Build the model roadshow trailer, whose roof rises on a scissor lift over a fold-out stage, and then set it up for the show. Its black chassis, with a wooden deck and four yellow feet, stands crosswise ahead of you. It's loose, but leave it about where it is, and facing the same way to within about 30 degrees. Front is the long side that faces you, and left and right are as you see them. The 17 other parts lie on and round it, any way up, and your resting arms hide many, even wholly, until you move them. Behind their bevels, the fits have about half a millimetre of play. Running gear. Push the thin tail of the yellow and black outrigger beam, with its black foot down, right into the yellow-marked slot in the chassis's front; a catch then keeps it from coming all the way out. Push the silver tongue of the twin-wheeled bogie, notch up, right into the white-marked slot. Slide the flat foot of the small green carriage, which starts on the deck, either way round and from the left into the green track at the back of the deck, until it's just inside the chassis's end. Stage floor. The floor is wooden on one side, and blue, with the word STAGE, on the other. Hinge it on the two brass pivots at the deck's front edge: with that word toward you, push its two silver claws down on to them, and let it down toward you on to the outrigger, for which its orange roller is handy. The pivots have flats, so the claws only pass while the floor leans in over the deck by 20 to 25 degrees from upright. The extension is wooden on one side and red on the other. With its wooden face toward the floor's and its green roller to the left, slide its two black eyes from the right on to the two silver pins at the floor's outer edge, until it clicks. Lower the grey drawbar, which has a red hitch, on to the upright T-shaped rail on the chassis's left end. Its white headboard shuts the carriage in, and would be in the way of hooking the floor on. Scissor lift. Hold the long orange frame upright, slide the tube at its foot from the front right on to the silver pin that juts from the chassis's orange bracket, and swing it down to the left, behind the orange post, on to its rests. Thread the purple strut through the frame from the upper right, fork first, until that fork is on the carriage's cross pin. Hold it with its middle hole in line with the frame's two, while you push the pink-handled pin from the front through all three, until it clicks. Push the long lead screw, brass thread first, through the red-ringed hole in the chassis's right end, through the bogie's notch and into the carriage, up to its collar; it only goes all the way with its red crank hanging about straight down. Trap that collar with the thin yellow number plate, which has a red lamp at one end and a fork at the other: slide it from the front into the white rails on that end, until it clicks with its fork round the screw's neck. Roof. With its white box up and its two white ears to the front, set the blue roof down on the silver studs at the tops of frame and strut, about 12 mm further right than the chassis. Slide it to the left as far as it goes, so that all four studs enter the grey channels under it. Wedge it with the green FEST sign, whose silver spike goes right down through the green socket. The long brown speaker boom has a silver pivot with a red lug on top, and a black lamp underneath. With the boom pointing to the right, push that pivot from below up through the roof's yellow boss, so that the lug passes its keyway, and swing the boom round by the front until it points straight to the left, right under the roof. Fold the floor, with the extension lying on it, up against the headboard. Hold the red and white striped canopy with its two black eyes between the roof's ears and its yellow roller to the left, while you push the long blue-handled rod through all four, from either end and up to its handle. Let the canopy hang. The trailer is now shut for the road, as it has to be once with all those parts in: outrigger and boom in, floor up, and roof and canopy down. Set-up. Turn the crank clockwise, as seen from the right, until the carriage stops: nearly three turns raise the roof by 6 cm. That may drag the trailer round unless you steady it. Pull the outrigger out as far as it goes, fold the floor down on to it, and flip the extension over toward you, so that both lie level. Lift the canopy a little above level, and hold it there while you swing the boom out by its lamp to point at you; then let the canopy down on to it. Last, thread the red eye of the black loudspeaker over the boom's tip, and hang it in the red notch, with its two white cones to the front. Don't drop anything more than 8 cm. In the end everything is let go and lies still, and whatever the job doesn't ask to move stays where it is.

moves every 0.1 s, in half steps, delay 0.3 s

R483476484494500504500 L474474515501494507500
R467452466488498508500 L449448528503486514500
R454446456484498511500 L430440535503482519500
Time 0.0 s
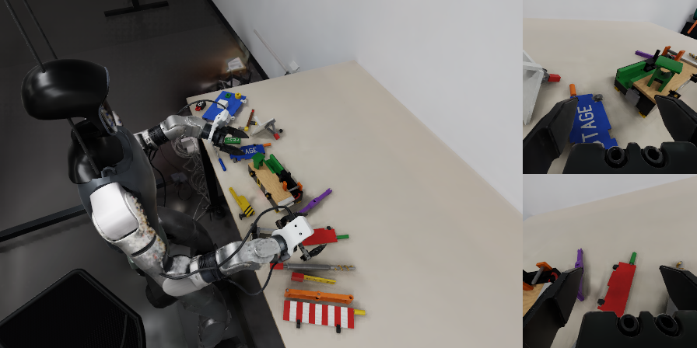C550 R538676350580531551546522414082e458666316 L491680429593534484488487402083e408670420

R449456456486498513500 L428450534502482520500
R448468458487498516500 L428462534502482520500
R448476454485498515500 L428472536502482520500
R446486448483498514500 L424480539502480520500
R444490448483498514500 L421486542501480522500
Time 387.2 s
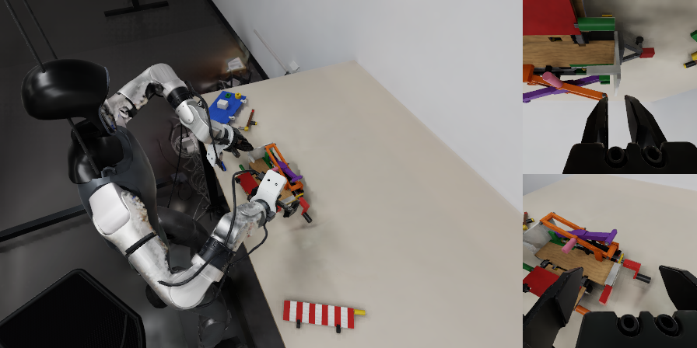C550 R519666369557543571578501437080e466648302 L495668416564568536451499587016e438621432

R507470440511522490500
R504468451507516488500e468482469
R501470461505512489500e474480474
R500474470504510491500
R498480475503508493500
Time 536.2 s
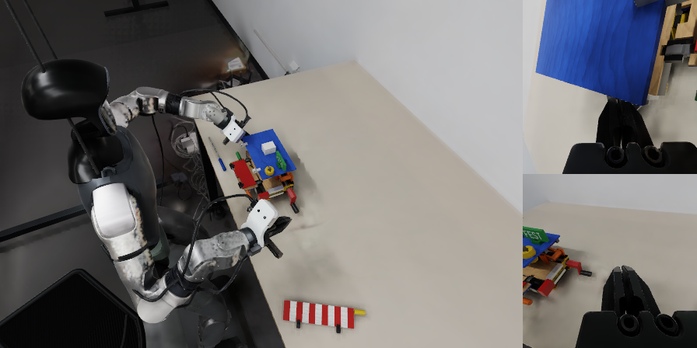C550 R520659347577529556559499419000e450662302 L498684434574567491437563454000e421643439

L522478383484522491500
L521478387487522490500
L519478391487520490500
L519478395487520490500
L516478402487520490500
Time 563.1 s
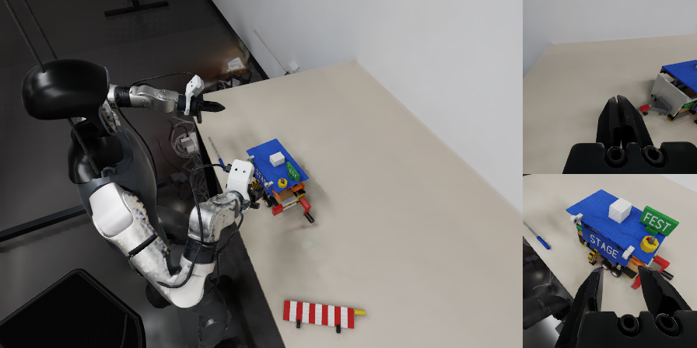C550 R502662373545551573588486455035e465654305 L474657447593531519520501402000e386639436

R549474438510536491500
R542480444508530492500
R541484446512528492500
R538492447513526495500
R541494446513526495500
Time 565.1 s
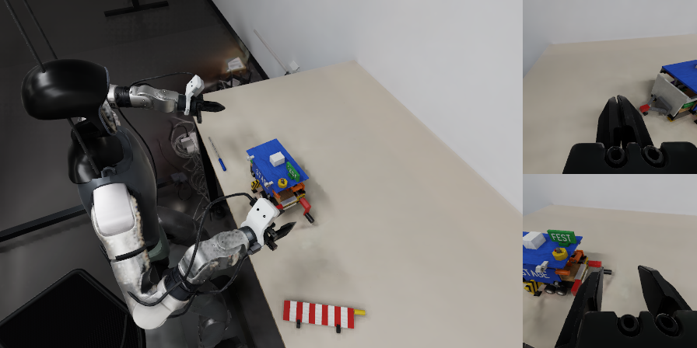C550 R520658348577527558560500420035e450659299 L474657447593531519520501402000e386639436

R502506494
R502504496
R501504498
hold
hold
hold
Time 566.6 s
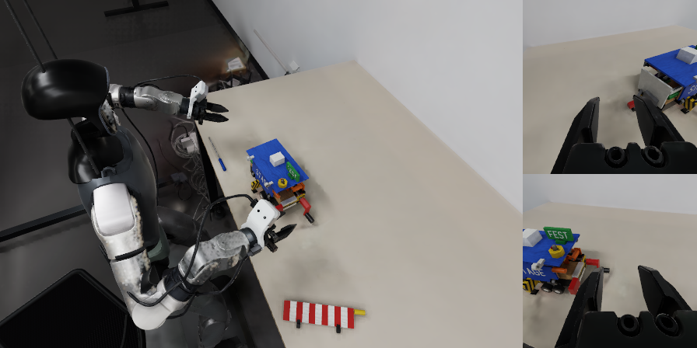C550 R520659347577529557560499420035e450659298 L478661439594535501499505400036e390640437

L502558444510540522500
L496558448511538524500
L495554450513538525500
L491556455515536526500
L490554457515536526500
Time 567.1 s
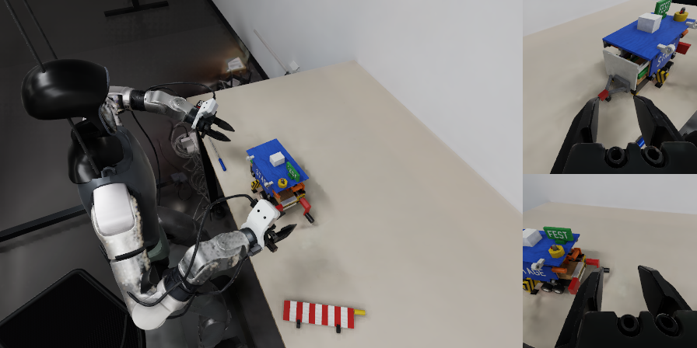C550 R520659347577529557560499420035e450659298 L480672425583550474465511407036e398642439

L485554465517536527500
L485548469517536527500
L480548476519532528500
L480546480520532528500
L478544486522530529500
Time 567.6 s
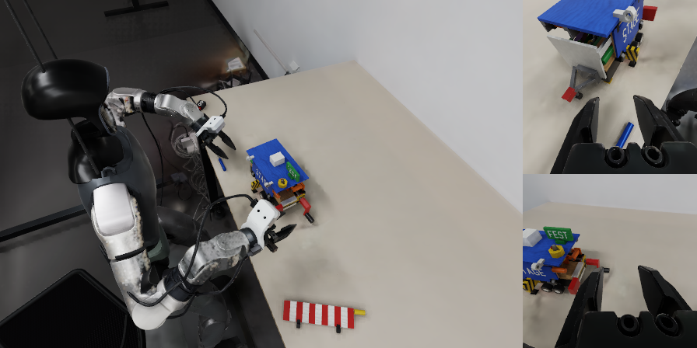C550 R520659347577529557560499420035e450659298 L479681417563566460439512422036e406643440

L477542492525530528500
L476538500527526529500
L477532508527526527500
L478526515529524530500
L477524523531522529500
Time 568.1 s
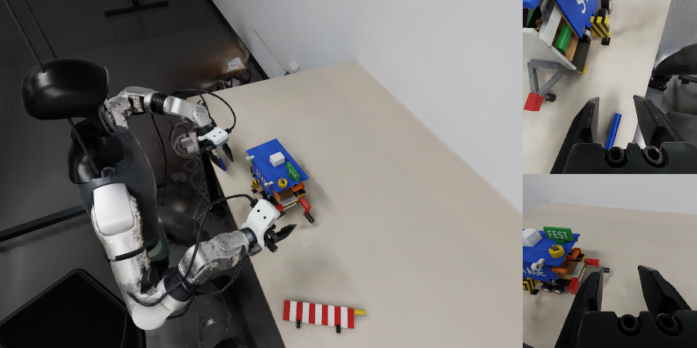C550 R520659347577529557560499420035e450659298 L475688414542581460422510438036e413642440

L478518530533518530500
L479514534536516528500
L483504539535512526500
L485498539532510522500
L491494535528506516500
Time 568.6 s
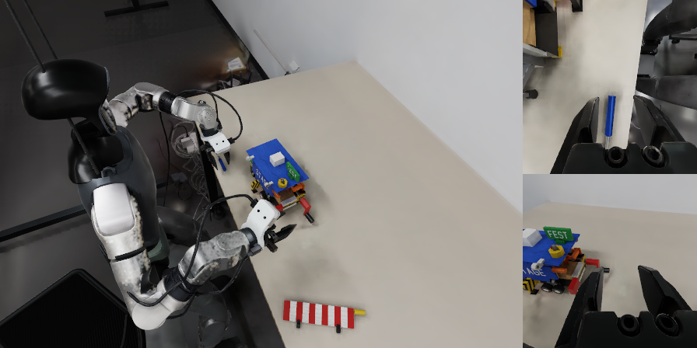C550 R520659347577529557560499420035e450659298 L471691418518595474411505454036e421639440

L494494530523504512500
L496494524519504511500
L499494522516502509500
L500492520517502507500
L499492522517502507500
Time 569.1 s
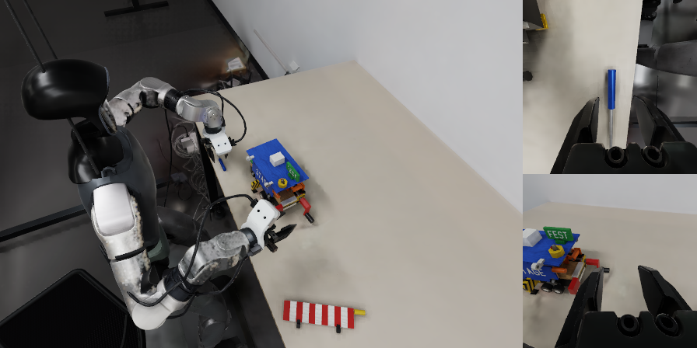C550 R520659347577529557560499420035e450659298 L469690424504600492408501460036e426635439

L500492520515502506500
L503494514509502504500
L504496511506500501500
L507494505
L507494503
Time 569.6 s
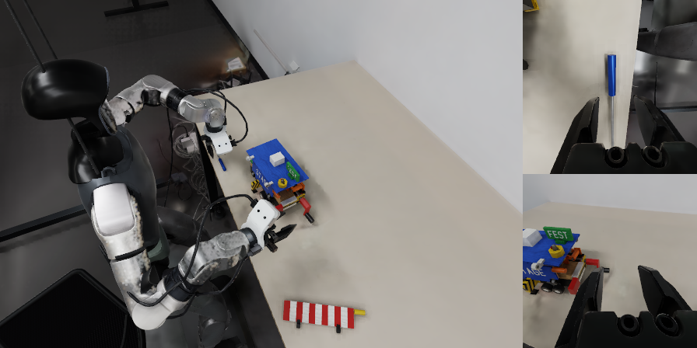C550 R520659347577529557560499420035e450659298 L468689427499600500408499462036e428633438

L507494503
L507494503
L506496502
hold
hold
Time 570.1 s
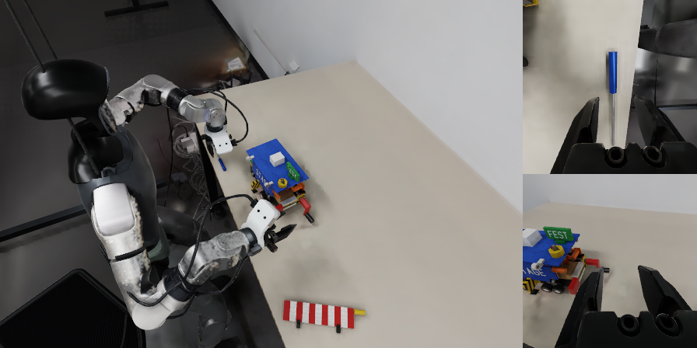C550 R520659347577529557560499420035e450659298 L469688427499600501408500462036e428633438

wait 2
L498514504498500499500
L499526508496502498500
L499526508
L502522505
L501518503497500497500
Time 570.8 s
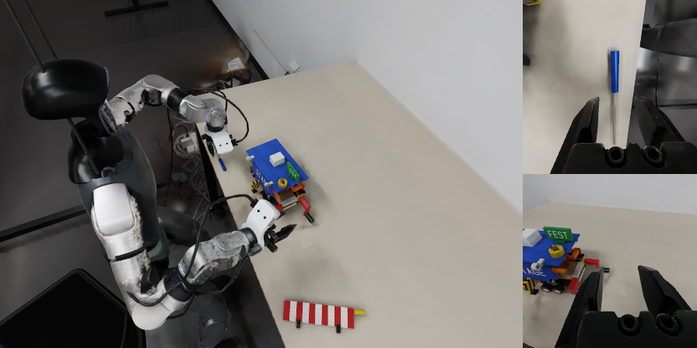C550 R520659347577529557560499420035e450659298 L468690428499600501408499462036e428634438

L501520503
L501516503
L501514503
L502516501
L501516498
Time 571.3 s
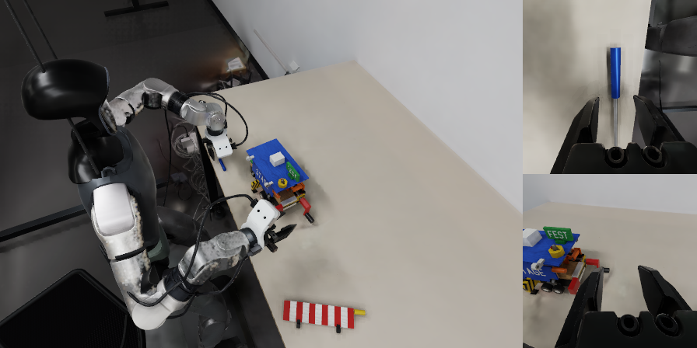C550 R520659347577529557560499420035e450659298 L468695429500600500407500462036e427636438

L501512498
L498506499
L498506499
L498506499
L498506499
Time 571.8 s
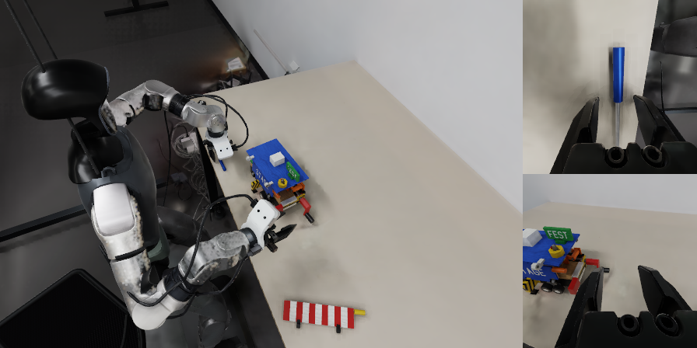C550 R520659347577529557560499420035e450659298 L469696429500600499407500462036e427637438

L498506499
L498506499
L498506499
L498506499
L498506499
L498506499
L498506499
L498506499
L498506499500500500464
L498506499500500500464
L499506502501500498478
L497506501501500498492
L498506499500500500492
L497506501500500500492
L497478501
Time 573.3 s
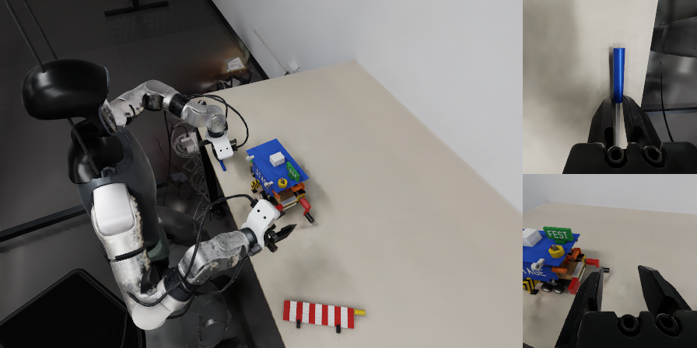C550 R520659347577529557560499420035e450659298 L469696429501600499407500462009e427637438

L496450500
L494454498
L496474494
L499492493
L500494496
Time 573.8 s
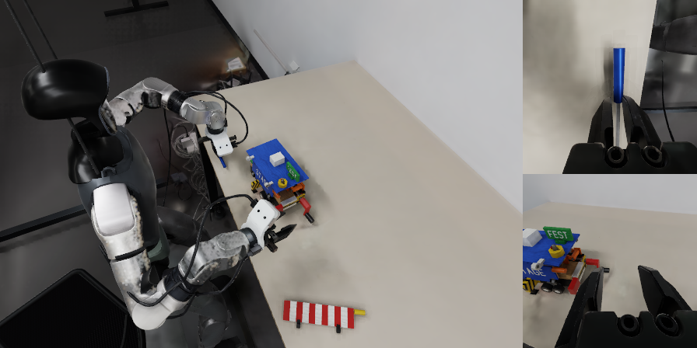C550 R520659347577529557560499420035e450659298 L469691430502600501407502462009e427635438

L501494498
L502494496
L501494498
hold
hold
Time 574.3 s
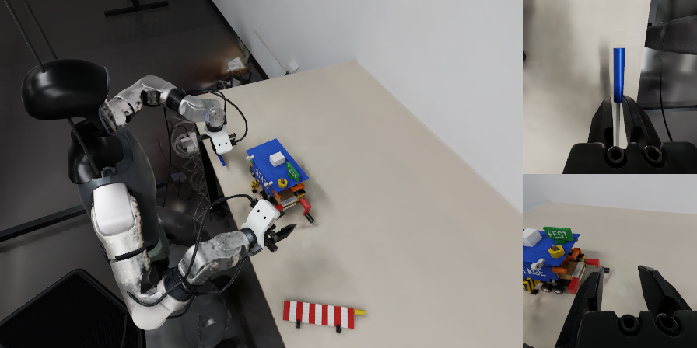C550 R520659347577529557560499420035e450659298 L469691430501600500407501462009e426634439

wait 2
L511478470485496494492
L524458439471494487492
L533442418460492483492
L535440415457492479492
L536438413454494480492
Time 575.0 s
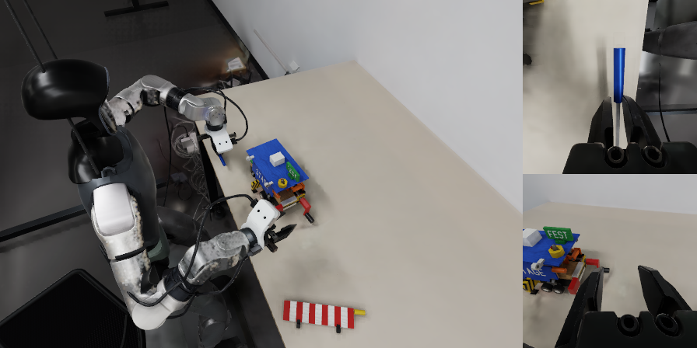C550 R520659347577529557560499420035e450659298 L471686424505599490408501460009e427634439

L533440414453494482492
L532440416454496485492
L530442421454496486492
L530442426454496486492
L529444432453494488492
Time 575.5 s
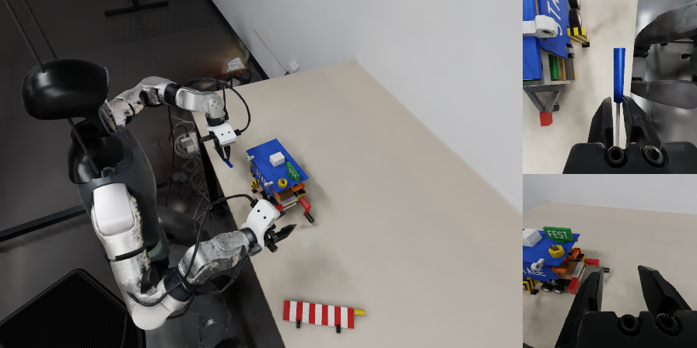C550 R520659347577529557560499420035e450659298 L478674406519589459410499456009e428636438

L531442439453492488492
L529442443452492490492
L528444451451492492492
L528444455450492494492
L527444462450492494492
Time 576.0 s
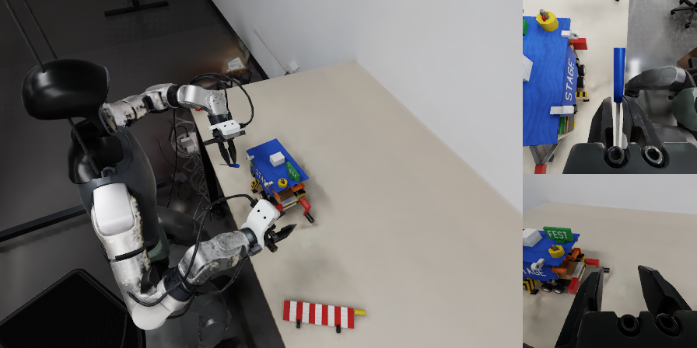C550 R520659347577529557560499420035e450659298 L484663393528570434412492454009e431640435

L528446466450492494492
L527446473452490495492
L526446476451490496492
L524448484451490498492
L523448488451490498492e503520488
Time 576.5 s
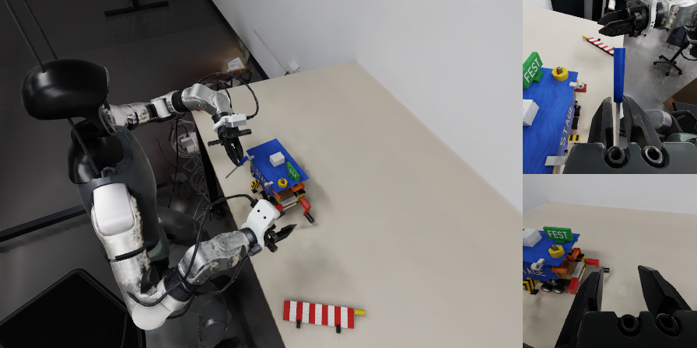C550 R520659347577529557560499420035e450659298 L490652385536542417415479453009e433645432

L524450495452490499492e501518487
L521452496452490501492
L522456501450490500492
L521458507452490501492
L519458512452490501492
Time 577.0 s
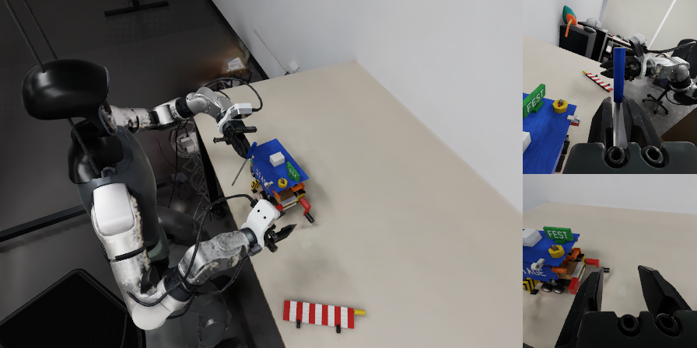C550 R520659347577529557560499420035e450659298 L496642383544511411419463455009e434650429

L519462517453490503492
L517464521451490503492
L516468522451490503492
L513470530451490503492
L512472532453490503492
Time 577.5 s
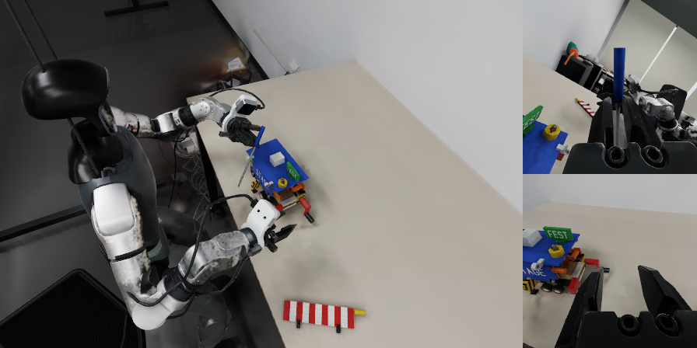C550 R520659347577529557560499420035e450659298 L501634387553478418424445465009e435656424

L509476534453492503492
L507480538454492502492
L503484538456492501492
L501486533462494501492
L500488526468496499492
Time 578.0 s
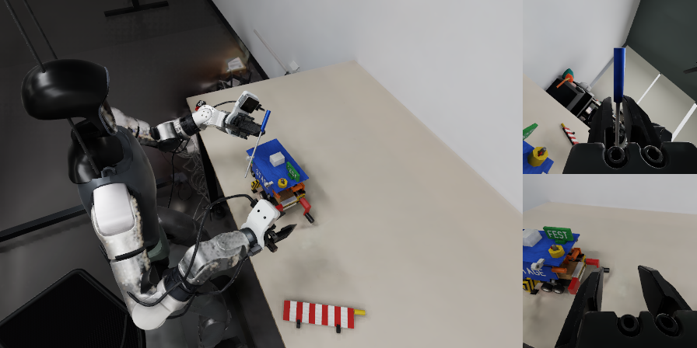C550 R520659347577529557560499420035e450659298 L504630395561454436428434480010e434661419

L500492511480498500492
L499496506485500500492
L498496504485500500492
L496494505483502499492
L498496506483500499492
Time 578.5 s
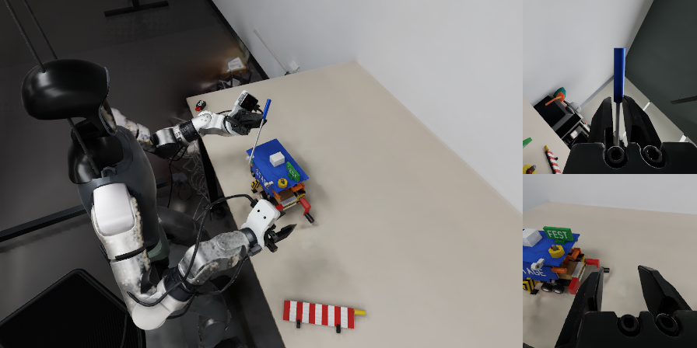C550 R520659347577529557560499420035e450659298 L504628401565444448429430487010e433664417

L498496506485500500492
L499498502485502500492
L499498497491502500492
L498498490496504500492
L497498486
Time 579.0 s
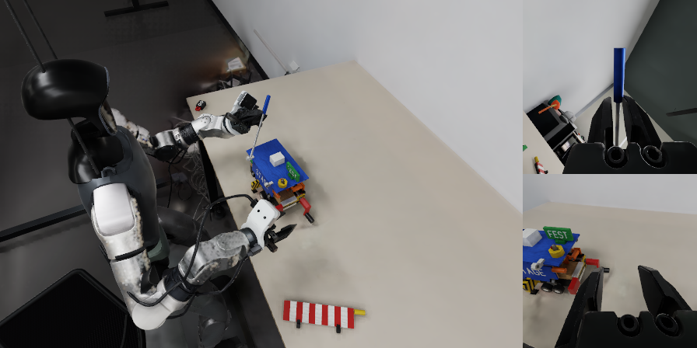C550 R520659347577529557560499420035e450659298 L504627405566438457430429494010e433665415

L496498483499506497492
L496498483
L496498483
L498500484
L498500490
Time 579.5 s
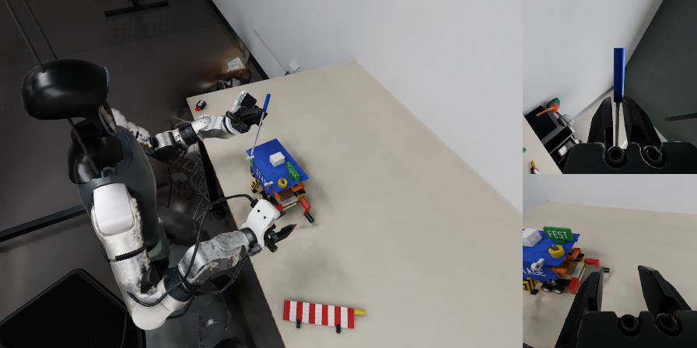C550 R520659347577529557560499420035e450659298 L504627406566437459429429495010e432665415

L498498495
hold
hold
hold
R508482508505498485487
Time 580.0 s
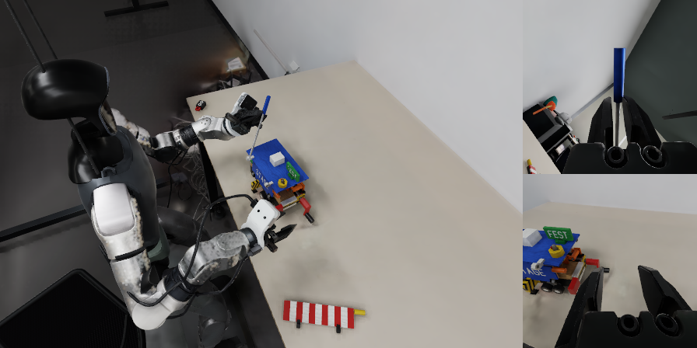C550 R520659347577529557560499420035e450659299 L504627404565437457429430496010e433665414

R515462515511496470487
R515450522511492459492
R508450523510490456500
R497450527506486457500
R490454528504484456500
R479460532501482457500
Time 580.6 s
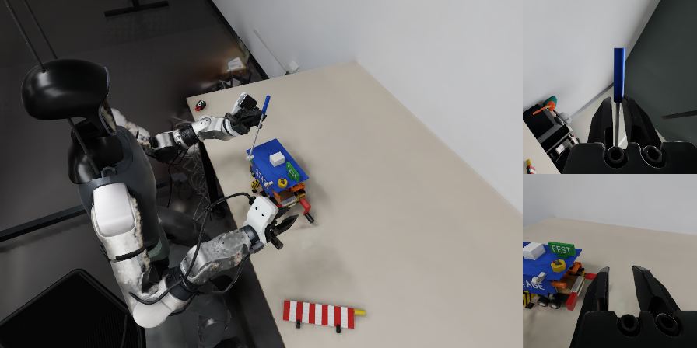C550 R522650351578507562562491422022e449661300 L504627404565437457429430496010e433665414

R472462534500480459500
R463468536498478460500
R457472538498476460500
R448478539497476462500
R443482541495474461500
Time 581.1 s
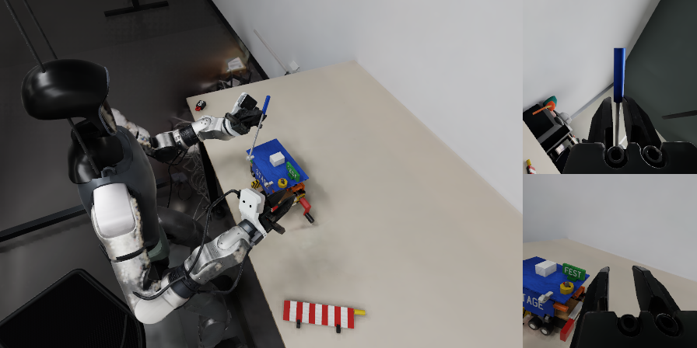C550 R518642357569485571566473430022e448664302 L504627404565437457429430496010e433665414

R437488540494472463500
R434494541494472465500
R434498537494474469500
R439502530494476473500
R448504523496480479500
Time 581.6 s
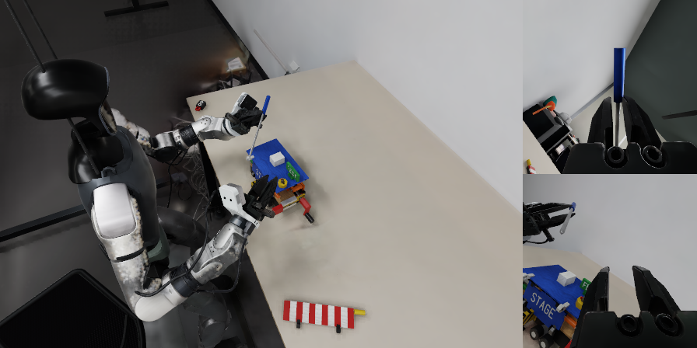C550 R507638365548471583568452444022e447665304 L504627404565437457429430496010e433665414

R464504517497486486500
R476502520500490491500
R484500521498492495500
R488498523500492496500
R489498521500492496500
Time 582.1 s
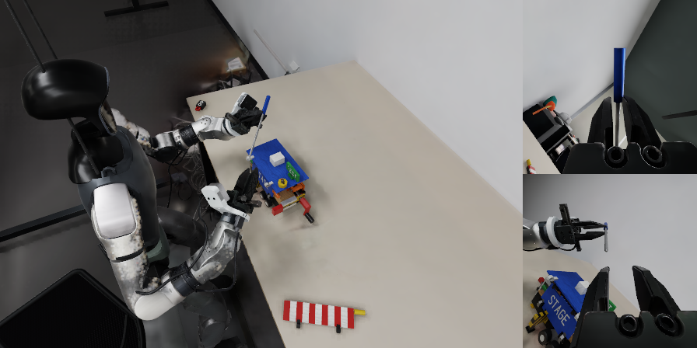C550 R497639370533468589566440454022e446666305 L504627404565437457429430496010e433665414

R489498521500494496500
R489498519500494496500
R489496519500494496500
R492494514
R493498510
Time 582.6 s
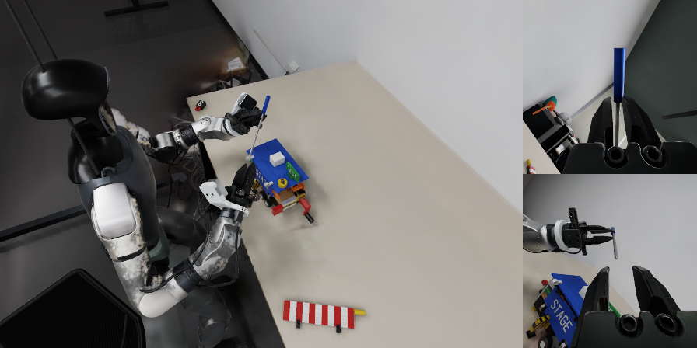C550 R496638373528468590565437457022e447666306 L504627404565437457429430496010e433665414

R495498507
R496498505
R496496505
R496496505
R497496503
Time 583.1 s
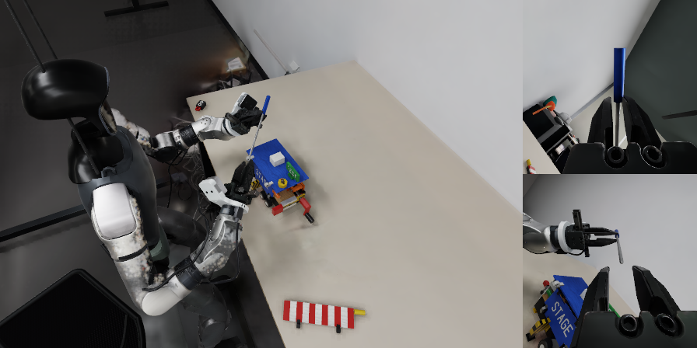C550 R495638375527468591565436459022e448667307 L504627404565437457429430496010e433665414

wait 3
R510492513501502492500
R520486528501504483500
R523486543499504487500
R520492546496504494500
R512498532
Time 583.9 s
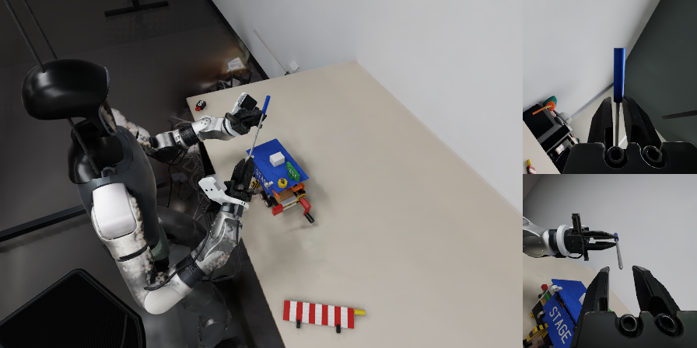C550 R496635378525465590562434457022e450667309 L504627404565437457429430496010e433665414

R513500530
R512498527
R511494529
R510498522
R507500514
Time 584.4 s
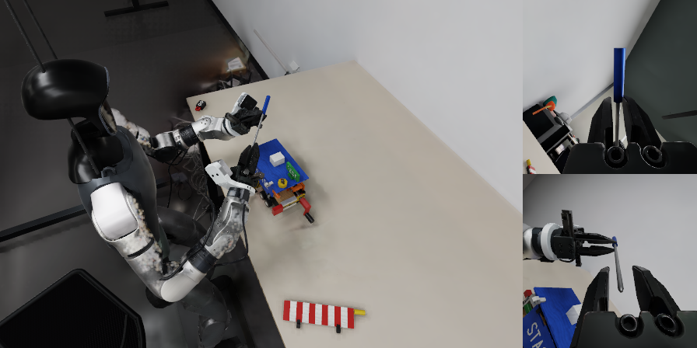C550 R499633386525465590559432457022e456667315 L504627404565437457429430496010e433665414

R506500511
R505500513
R506498516
R508498517
R507496514
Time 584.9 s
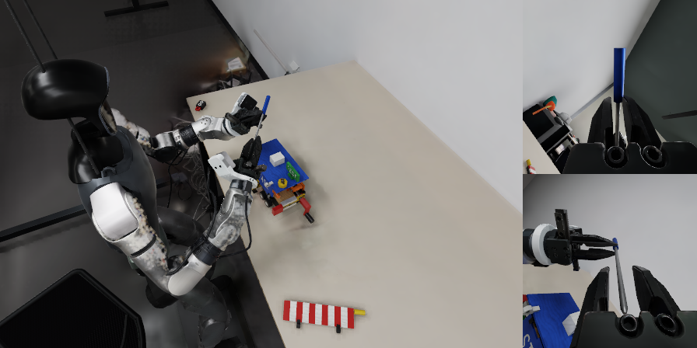C550 R500632389525465590559432457022e459667317 L504627404565437457429430496010e433665414

R505498509
R505500504
hold
hold
hold
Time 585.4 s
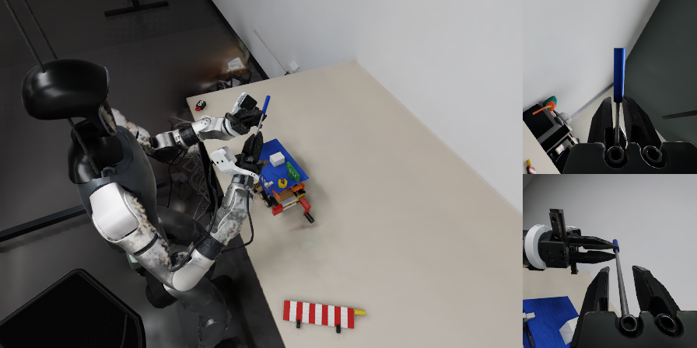C550 R501631391525465590559432457022e460666319 L504627404565437457429430497010e433665414

R501500503500500500477
R500500500500500500477
R500500500500500500489
hold
hold
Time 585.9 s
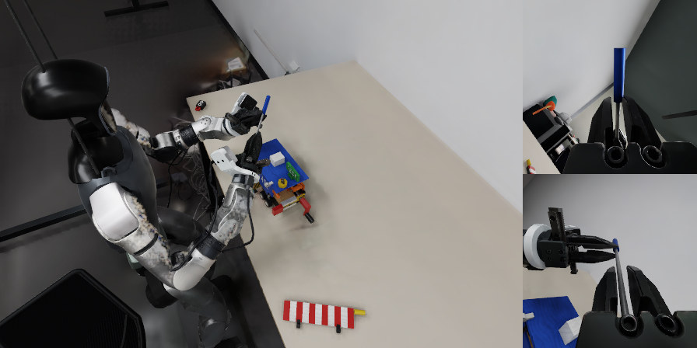C550 R501632392525466590560432457004e460666319 L504627404565437457429430496010e433665414

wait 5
L500500500500500500518
L500500500500500500518
L500500500500500500514
hold
hold
hold
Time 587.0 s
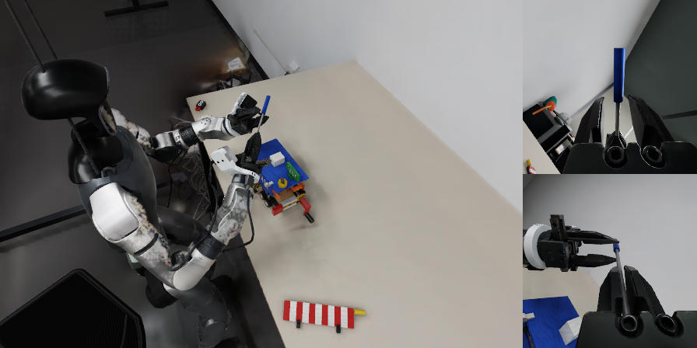C550 R501632392525466590559432457004e460666319 L504627404565437457429430496026e432665414

hold
L494506504
L491512507
L488512508
L488510508
L488508508
L487508510
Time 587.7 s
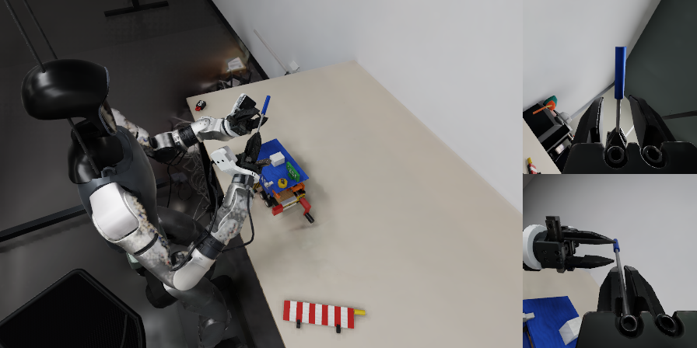C550 R501632392525466590559432457004e460666319 L503629405565437458429429497026e431666415

L487508510
L491506507
L496502505
hold
hold
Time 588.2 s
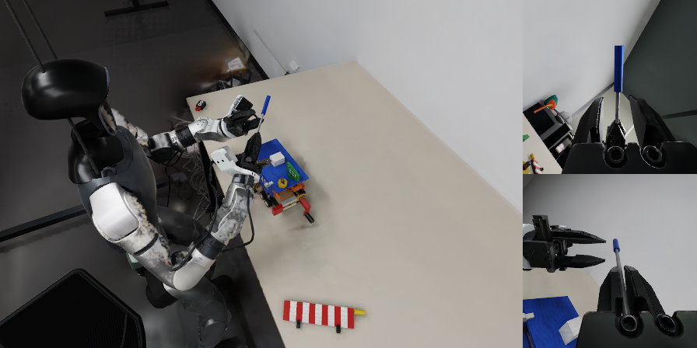C550 R501632392525466590559432457004e460666319 L501631406565437457429429497026e429667415

hold
R484518506494490508496
R469536511488480517496
R455548513483470523496
R451550513484468526496
R449550513484468528496
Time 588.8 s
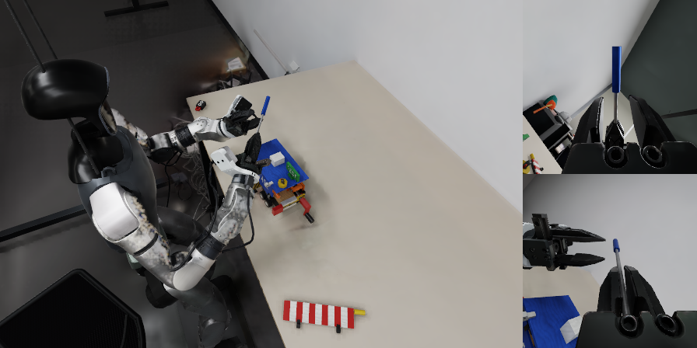C550 R499634392523469592563432462004e460666319 L500631406565437457429430497026e429667415

R446550509484468528496
R463532506489478519496
R464528502492480518496
R462530501490480518496
R454536502488476519496
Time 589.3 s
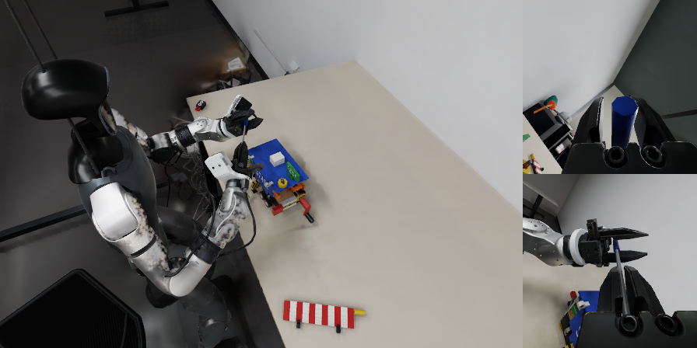C550 R490643394508483598579441483004e458666316 L500631406565437457429430497026e429667415

R457532503488478512496
R454536506486476512496 L499496497
R449538506486474512496 L500494496
R447540506484472513496 L500494496
R443542506484470511495 L500492496
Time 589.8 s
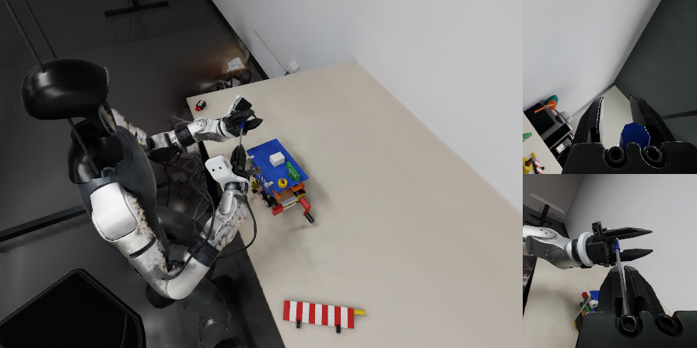C550 R489644393507483598584448485004e458666314 L500632407565437458430429497026e429667416

R443544506483470510495 L500492491
R440546507482470512495 L500492491
R439548506482468512494 L500492491
R442544508483470510493 L500492491
R445542507484472506492 L500490491
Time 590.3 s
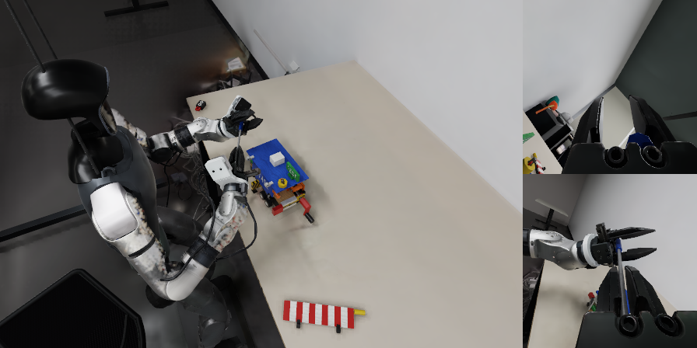C550 R488645393504484599587453489007e457666314 L500632408566437459430429496026e428667415

R449540506484474506491 L501490492
R449538506483474504491 L501490492
R449538506483476504491 L501490492
R450538505483476504491 L500492491
R452538505485476504491 L500492491
R452538505485476504490 L501490492
R452538505485476504490 L501490492
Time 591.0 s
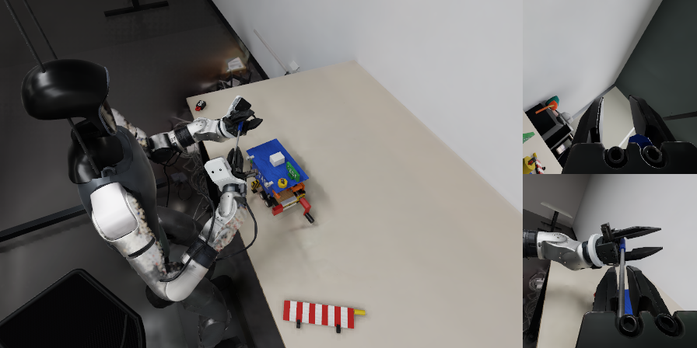C550 R486646393502485599588454491010e457666313 L500632408566437459430429496026e428667416

R452538505485476504490 L501490492
R452538505485476504490 L501490492
R452538505485476504490 L501490492
R452538505485476504490 L501490492
R452538505485476504490 L501490492
R452536505485476504490 L501490492
R454536506485476504490 L501490492
R454536506485476504490 L501490492
R500500500500500500490 L501490492
L501490492
R497504501 L501490492
R488510502496494500492 L500496491
R482514505495490502494 L499498493
R481514505493490501494 L498498495
